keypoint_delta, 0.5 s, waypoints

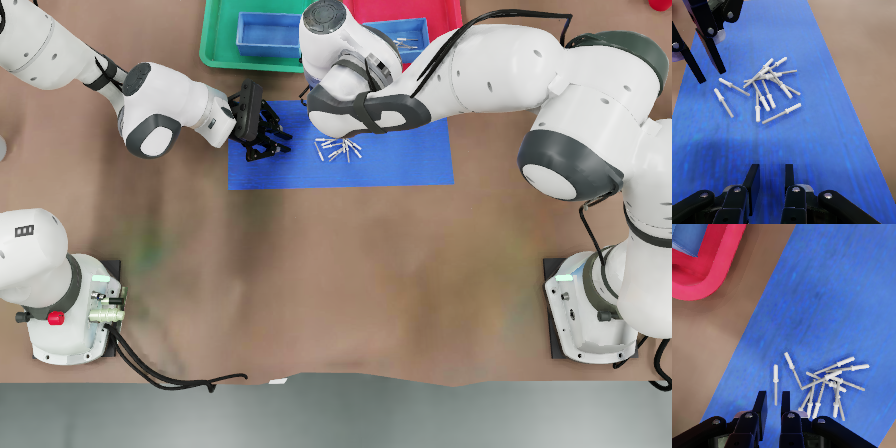R -26 1195 522, 1 100 -3, 49 -3 -87, 16. L -126 1240 471, 69 72 -7, -11 0 -99, 24. Camera 1257, -1 97 23, 100 1 0

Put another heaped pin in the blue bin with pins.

R496532497498498510501500502 L500502502499500495500500504
